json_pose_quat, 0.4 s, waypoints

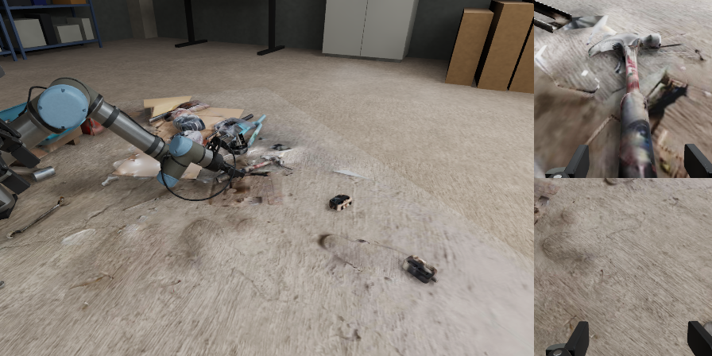R 378 -366 424, 48 0 -88, 3 -100 2, 88. L 897 224 23, 77 22 -60, 28 -96 1, 84. Camera 561 -932 688, 33 80 -50, 93 -38 0
{"right": {"position": [0.378, -0.366, 0.424], "rotation": [0.005, 0.968, 0.015, 0.249], "gripper": 0.088}, "left": {"position": [0.897, 0.224, 0.023], "rotation": [0.059, -0.886, -0.128, -0.442], "gripper": 0.084}}

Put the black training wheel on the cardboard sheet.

{"left": {"position": [0.897, 0.225, 0.044], "rotation": [0.062, -0.887, -0.125, -0.440], "gripper": 0.088}}
